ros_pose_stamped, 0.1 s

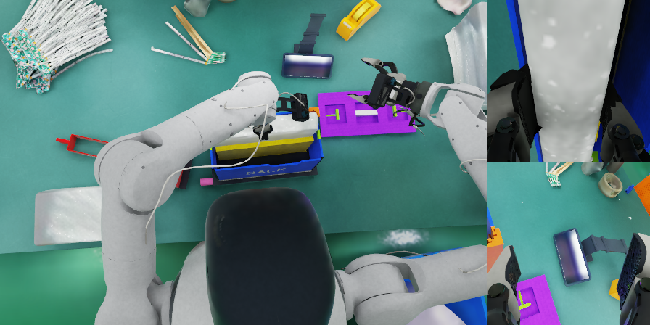R 494 -285 343, 49 78 -38, 85 -34 40, 84. L 410 -54 231, 0 -12 -99, -100 -5 0, 46. Camera 147 17 1279, 16 -1 -99, -6 -100 0
right_pose: {position: {x: 0.4937, y: -0.2851, z: 0.3431}, orientation: {x: -0.620, y: -0.552, z: -0.535, w: 0.156}}
right_gripper: {position: 0.0844}
left_pose: {position: {x: 0.4095, y: -0.0538, z: 0.2309}, orientation: {x: 0.722, y: -0.689, z: 0.042, w: 0.043}}
left_gripper: {position: 0.0460}

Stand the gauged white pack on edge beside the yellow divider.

right_pose: {position: {x: 0.4937, y: -0.2851, z: 0.3432}, orientation: {x: -0.620, y: -0.552, z: -0.535, w: 0.156}}
right_gripper: {position: 0.0838}
left_pose: {position: {x: 0.4097, y: -0.0527, z: 0.2269}, orientation: {x: 0.722, y: -0.689, z: 0.039, w: 0.045}}
left_gripper: {position: 0.0436}
